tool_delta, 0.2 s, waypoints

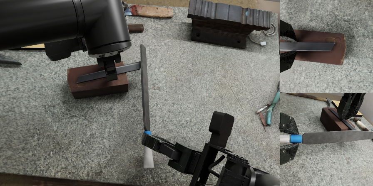R 46 781 151, -62 63 47, 70 71 -3, 19. L -57 776 337, 1 100 0, -26 0 97, 21. Camera 855, 3 94 33, 100 -3 0

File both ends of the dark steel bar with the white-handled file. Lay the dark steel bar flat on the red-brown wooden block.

R531500516499498500481 L503501501499501500479
